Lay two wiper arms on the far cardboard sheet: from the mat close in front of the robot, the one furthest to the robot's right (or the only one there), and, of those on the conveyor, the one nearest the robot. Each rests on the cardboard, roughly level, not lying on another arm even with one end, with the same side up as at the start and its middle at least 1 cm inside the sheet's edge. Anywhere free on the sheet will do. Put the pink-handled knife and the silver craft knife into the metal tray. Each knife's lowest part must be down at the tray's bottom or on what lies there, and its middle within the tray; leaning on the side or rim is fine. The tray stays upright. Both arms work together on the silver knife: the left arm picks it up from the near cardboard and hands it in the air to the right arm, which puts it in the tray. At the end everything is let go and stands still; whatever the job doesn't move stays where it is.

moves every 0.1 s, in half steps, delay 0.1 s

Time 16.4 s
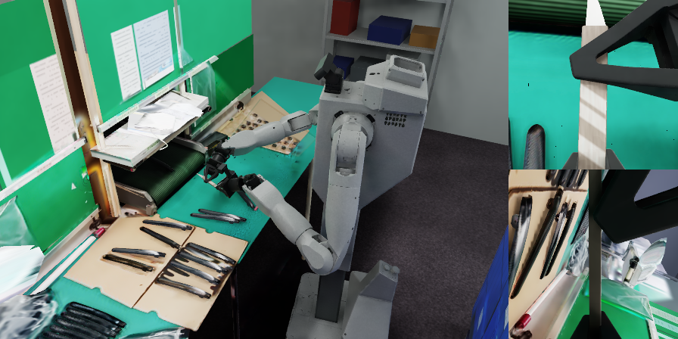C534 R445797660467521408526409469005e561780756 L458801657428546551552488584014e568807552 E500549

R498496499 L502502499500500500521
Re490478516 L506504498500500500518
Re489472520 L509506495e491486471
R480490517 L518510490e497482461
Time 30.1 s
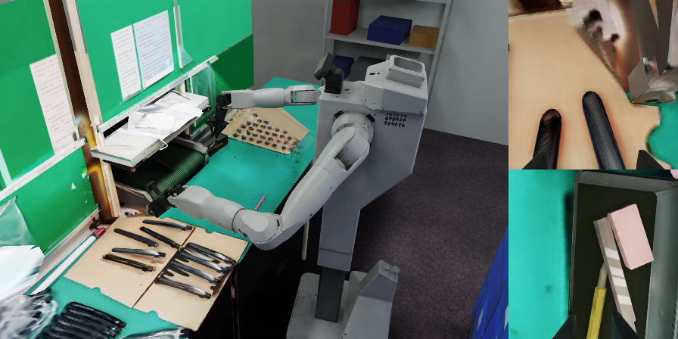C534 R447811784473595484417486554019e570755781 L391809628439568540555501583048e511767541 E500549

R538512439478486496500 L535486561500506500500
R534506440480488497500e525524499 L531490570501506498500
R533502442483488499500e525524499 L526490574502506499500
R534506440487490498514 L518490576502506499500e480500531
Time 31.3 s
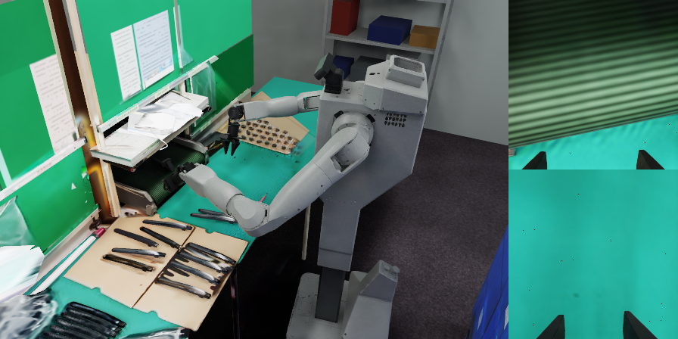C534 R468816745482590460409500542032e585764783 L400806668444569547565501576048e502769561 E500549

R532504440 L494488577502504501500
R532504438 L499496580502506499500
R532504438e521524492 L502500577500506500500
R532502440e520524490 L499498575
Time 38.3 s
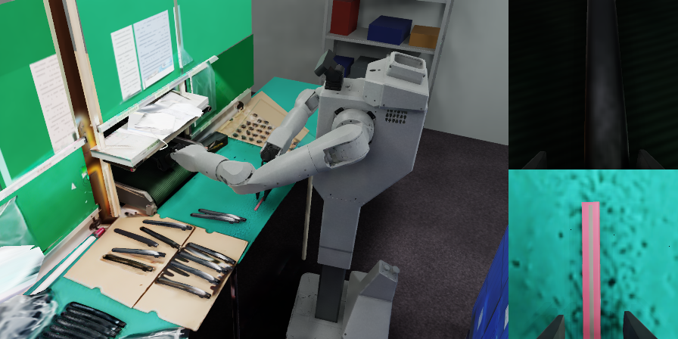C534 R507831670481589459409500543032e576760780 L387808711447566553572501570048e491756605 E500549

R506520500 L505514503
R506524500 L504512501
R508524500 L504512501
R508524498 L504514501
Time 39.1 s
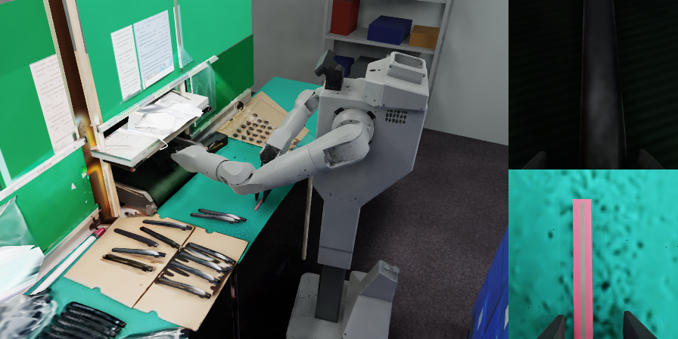C534 R506833670480589459409500543032e576760780 L388809711448566553572501569048e491757605 E500549

R500504500
R504508501
R504510501500500500468 L498502499500500500460
R504510501500500500468 L498502499500500500460
R504506499500500500484 L499502498500500500466
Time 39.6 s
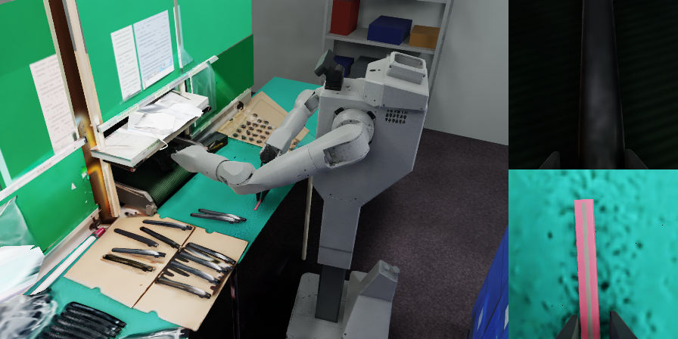C534 R506833670480589459410499543014e576760780 L388809711448566554572501569028e491757605 E500549

R502504499500500500492 L499502498500500500478
R500506500500500500492 L499504498500500500478
R500506500500500500492 L498504501500500500478
R502484499 L500492500
R502464499 L500478500
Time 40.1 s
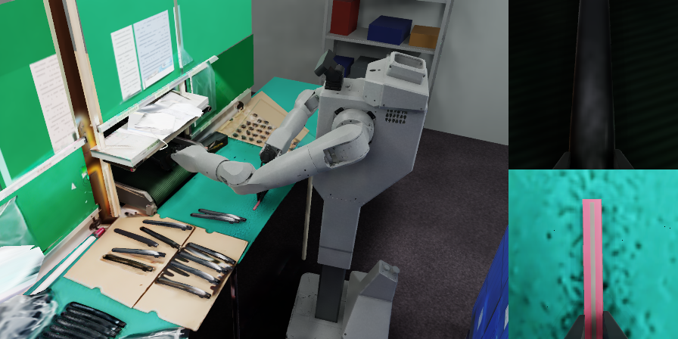C534 R506833670480589459410499543010e576760780 L388809711448566554572501569022e491757605 E500549

R501448498 L499472498
R490436503 L496462499
R491460505 L493470498
R497488503e493486504 L493484498
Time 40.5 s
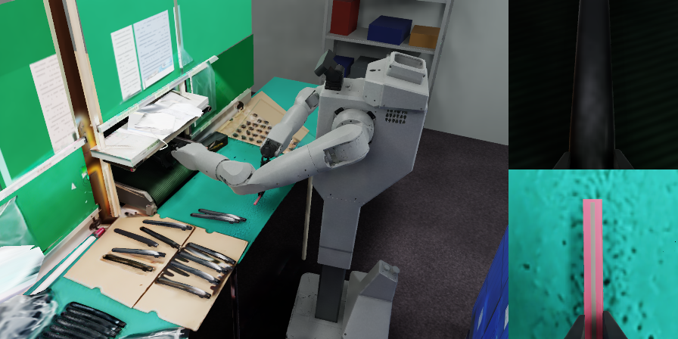C534 R506824669480589459409499542010e576758781 L389805712449567554573501568022e491756604 E500549

Re494492502
R501506502
hold
hold
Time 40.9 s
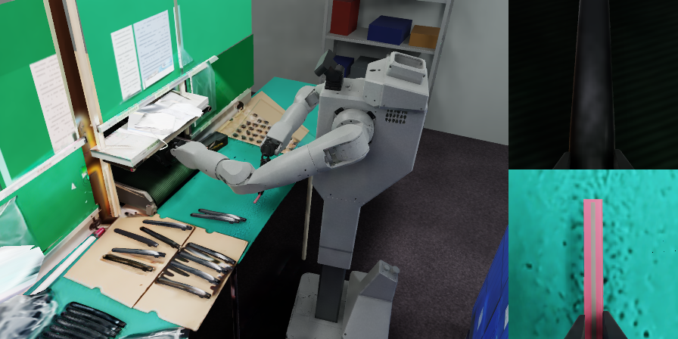C534 R507823669480589459409499542010e575755782 L388803712448566554573501569022e490756602 E500549

hold
R490500524 L512502478500496500490
R480496546 L529502458500492500490
R470494567 L539508442502492499490
R467496577 L544526430499492498490
R470496574 L546528432497492497490
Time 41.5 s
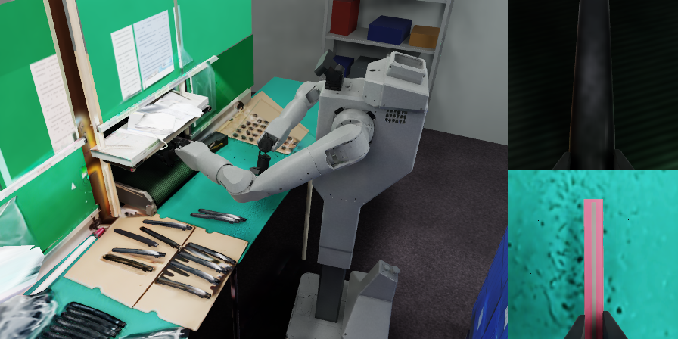C534 R503820677481589458409500542010e577751785 L393799705444565552569501572022e492759592 E500549

R471496571 L548524436498492499490
R471496571 L547512440502492499490
R471496571 L547510442502492499490
R470498574 L541512435499492498490
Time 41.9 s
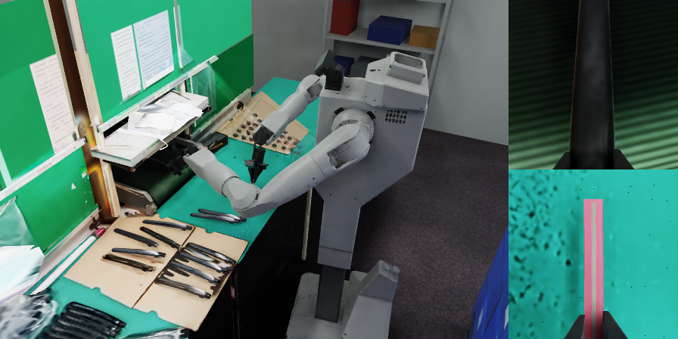C534 R498818690481589458409500542010e580744790 L402801692442566548564501577022e496764578 E500549

R470498574e522494512 L541518434499492498490
R471496571e524498510 L538516432499490498490
R473498569 L536514431499490498490e524506432
R476500568 L529514431500492500490e524500432
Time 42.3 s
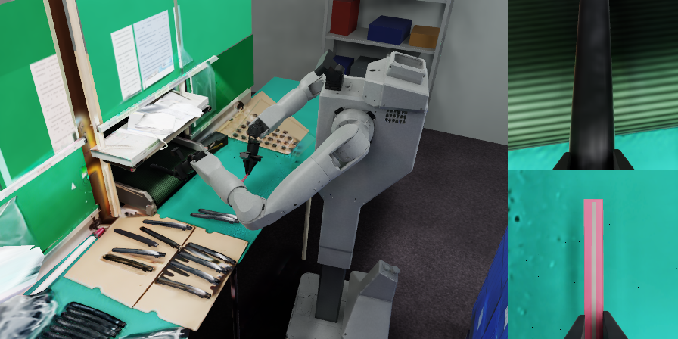C534 R492817704480589458409499542010e584740792 L409802680439566544559501581022e502767565 E500549

R471496571 L521510425500490500490
R467492572 L512508423500488500490
R471494571e512502505 L515514425500490500490
R473498571e511506503 L511516426500492500490
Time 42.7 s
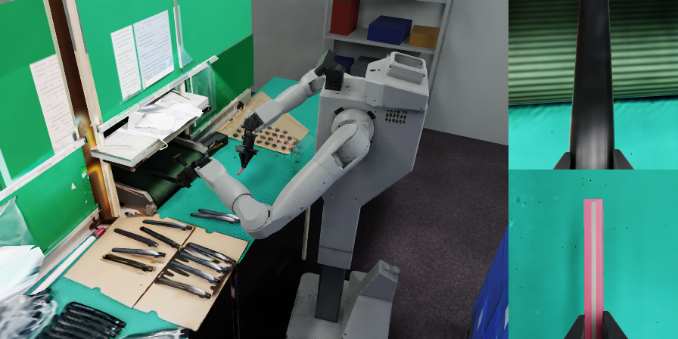C534 R486815717480589458409499542010e586738794 L413801666436566540553501585022e506767553 E500549

R475500568 L506514423499490498490
R476502568 L497510421500490500490
R472496567 L494508425500490500490
R469492570 L494512425500490500490
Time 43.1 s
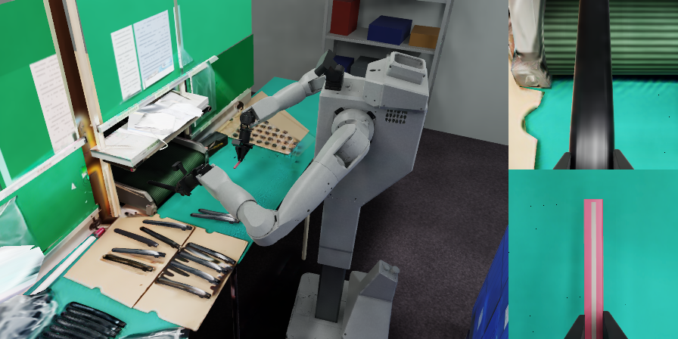C534 R481814730481589458409500542010e588737795 L413802651434566535547501588022e511765542 E500549

R469492570 L495512426500492500490
R471494569 L492512425500492500490
R471494569 L490512424499490498490
R472494567e493510496 L486512427500492500490
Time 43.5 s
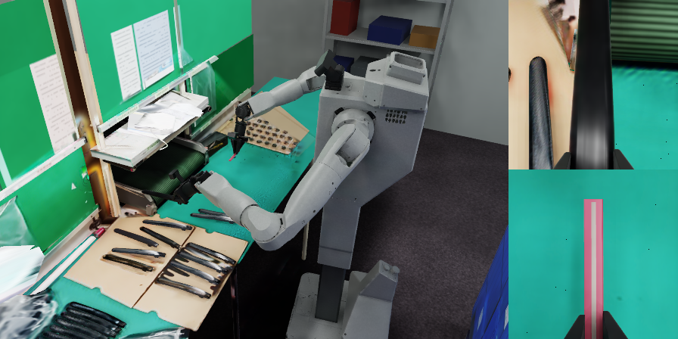C534 R475811743480589458409500542010e587735795 L411803636431566530541501591022e515762534 E500549

R472496567e490512495 L485514429500494500490e526498467
R471500563 L483518428e524500470
R472504561501502498492 L481524429
R465498558504502501492 L476526428
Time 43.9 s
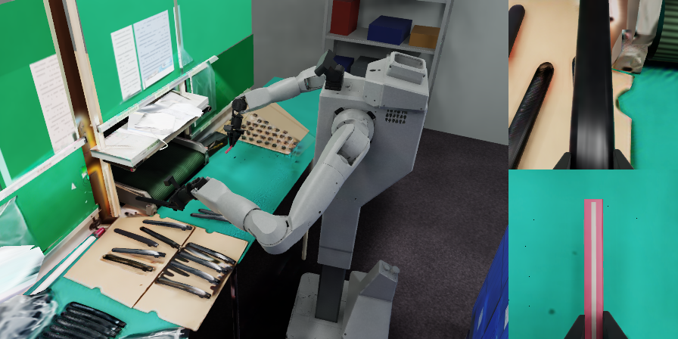C534 R470809758480589459410499543010e585735795 L408802624430565530539499592022e519760528 E500549

R459494558505504503492 L473524425498496499490
R458498556505504503492 L470522428
R456502555505506503492 L469522432
R452504550507508504492 L469520432
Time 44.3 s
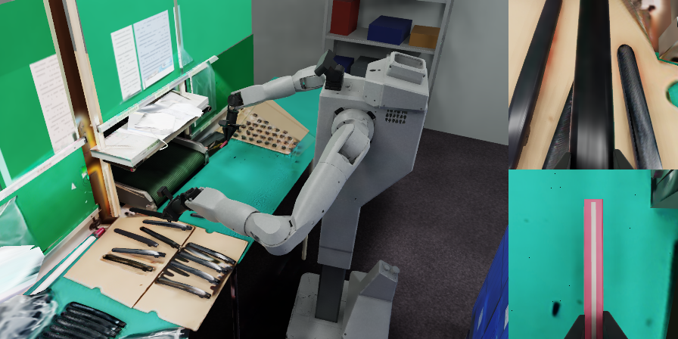C534 R463808770478590463411497546010e581734793 L403806611431567529538500592022e521756523 E500549

R447506547510508505492e465520481 L469520430
R444508542511510507492e463522480 L469518430
R442512536511512507492 L469520430e510504493
R446520535512512505492 L469518432e509506495
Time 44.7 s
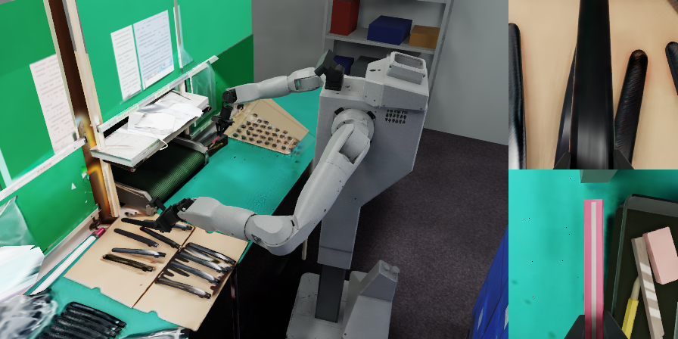C534 R452807781471591471415489551010e574736790 L397809598431567529538500592022e522754521 E500549

R442518536512512507492 L469520432
R447530531510512505492 L474530435
R452542527509510503492 L471524431
R469560516504506501492 L469518430
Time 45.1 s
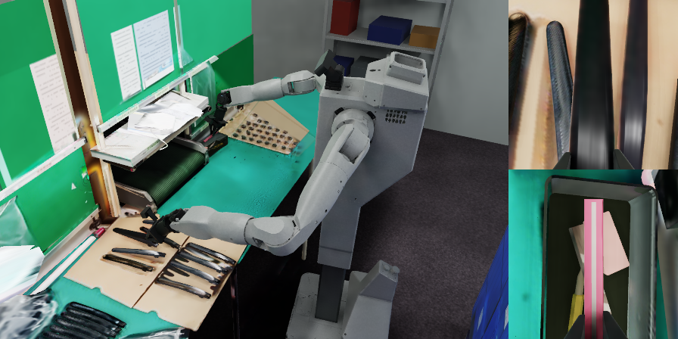C534 R441811790464592481420481557010e566738785 L391813585432567529538499592022e523754520 E500549

R482574503 L465512431
R496574499 L463508434
R499566498 L463510434
R498550499 L466514437
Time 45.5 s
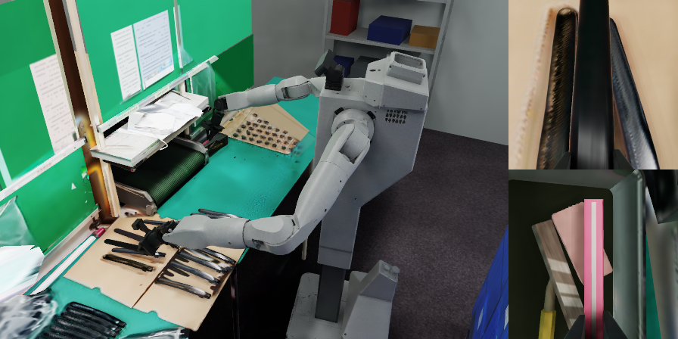C534 R437822792464592483421480558010e560743780 L385815571431567528538500593022e522753520 E500549

R496544499 L466516437
R497528497502500499517 L468516441e489518520
R498516494502500499517 L466518443e486520523
R501510498500500500513 L473536452
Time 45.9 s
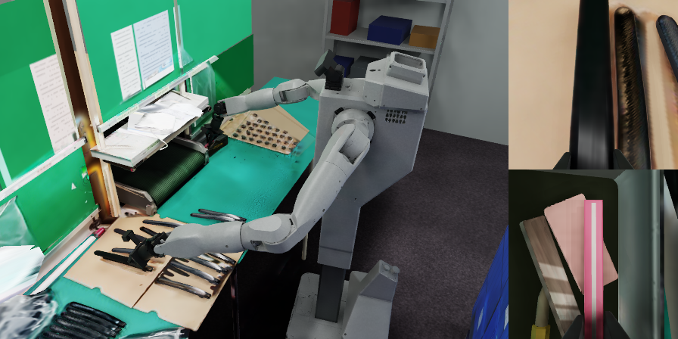C534 R436827793463592484422479559018e557745777 L378816557431566528538501593022e520753522 E500549

R503510497 L480558456
R507488496 L485554479
R508468491 L489546499
R509448495e526490524 L496538507
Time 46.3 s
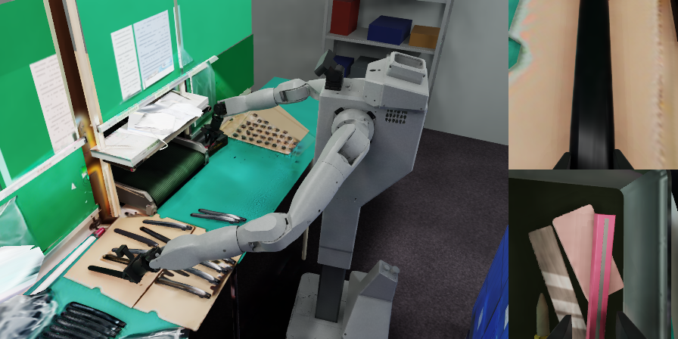C534 R436826790464592483421480558024e558745778 L375826547431567526536501593022e516756527 E500549

R508434506e526486525 L497532509
R508434506 L498518509501502502517
R513440500 L499510502500500500517
R504462501 L499508502500500500515
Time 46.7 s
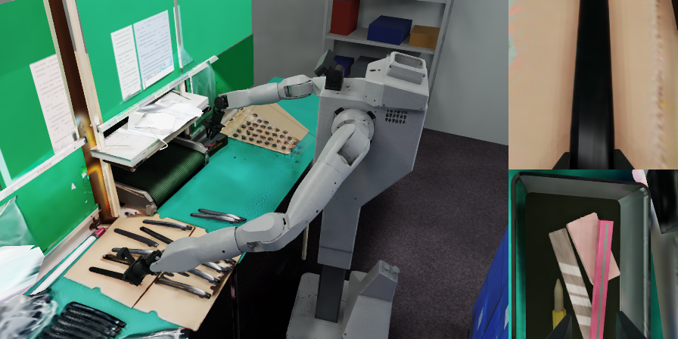C534 R439815789465592483421480558024e563742782 L374829549430566527537501593029e515758530 E500549

R497480505 L501506502
R497496505 L504488501502502506500
L508472500505502509500
L513462494505500509500
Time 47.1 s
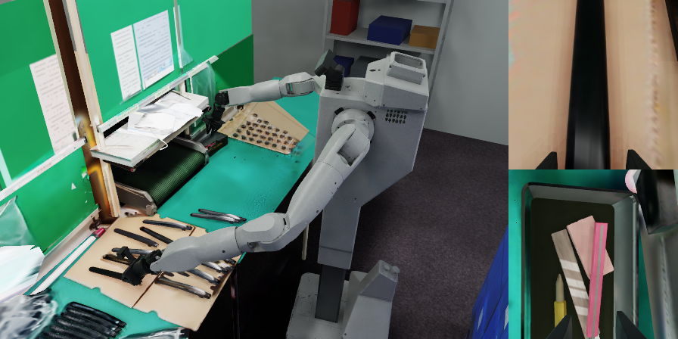C534 R439810789464592483421479558024e564740784 L374827550429565529538500592037e516758529 E500549

L514470483502498508500
L512478484500500508500
L510494493
L510498497
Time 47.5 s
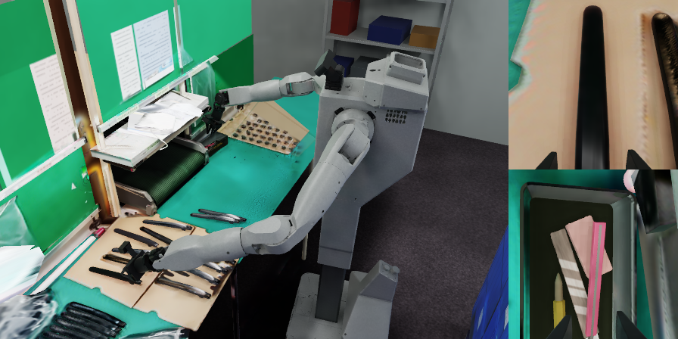C534 R439810789464592483421479558024e565740784 L376819548425559530538501593037e520755523 E500549

R500504500 L508494498502500501500
R500504500 L506492500503500503500e512508492
R500504500 L505494496501500504500e514510492
R500504500 L508500493
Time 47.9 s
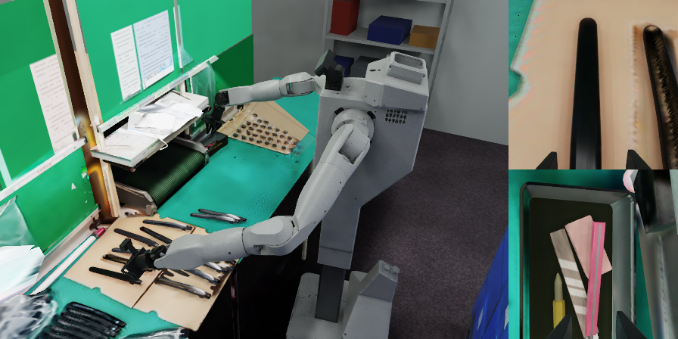C534 R439810789464592483421479558024e565740784 L376816549424557532538499593037e522755522 E500549

R500504500 L511502497501500502500
R500504500 L508498498
R500504500 L505504496
R500504500 L503504495
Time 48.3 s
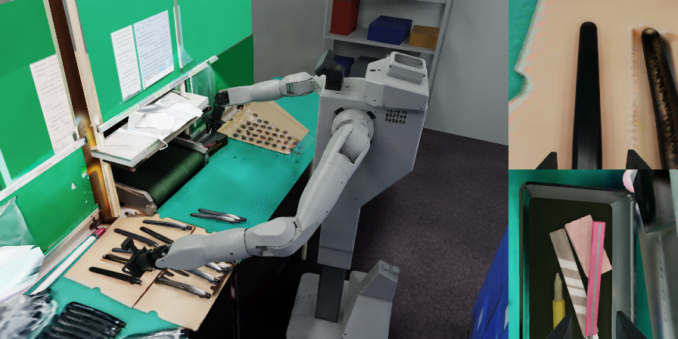C534 R439810789463592483421479558024e565740784 L377814549423556532538500592037e523755520 E500549

R500504500 L502506499
R502504499 L502508499
R502504499 L502510499
R500504500 L502508499
R500506500 L502508499
R499504498 L502506499
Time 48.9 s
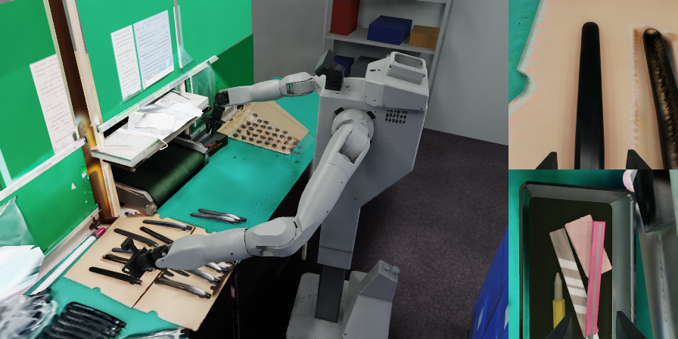C534 R439810789464592484421479558024e565740784 L377814548423556531538500593037e523754520 E500549

R499504498 L500506500
R499504498 L500504500
R500504500
R500504500
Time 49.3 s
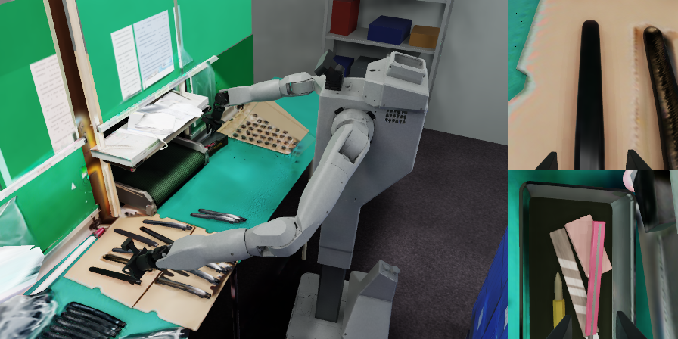C534 R439810789464592484421479558024e565740784 L377815548423556531538500593037e524755520 E500549

R500504500
R500504500
R500504500
R500504500 L500504500
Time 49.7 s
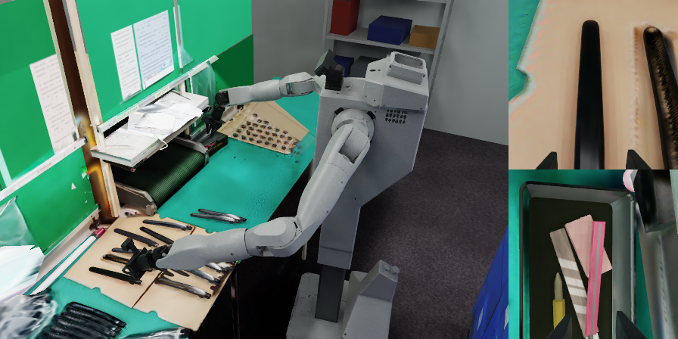C534 R439810789464592484421479558024e565740784 L377815548423556531538500593037e524755520 E500549

R500506500 L501504502
R500504500 L501504502
R500504500
L500504500
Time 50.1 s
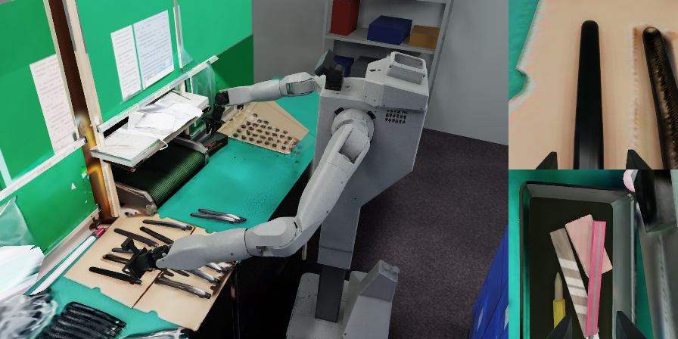C534 R439810789464592483421479558024e565740784 L377815548423556532538500592037e524755520 E500549

R500504500 L500504500
R500504500 L500504500
L500504500
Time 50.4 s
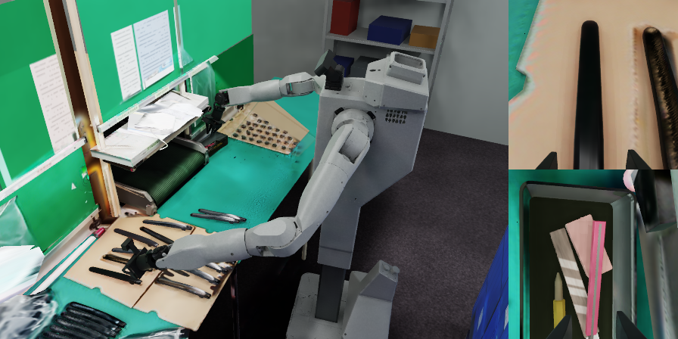C534 R439810789464592483421479558024e565740784 L377815548423556531538500593037e524755520 E500549

L500504500
L500504500
L500504500
L500504500
L500504500
L500504500
L500504500
R500504500 L500504500
L499504498
R500504500 L500504500
L500504500
R500504500 L500504500
done
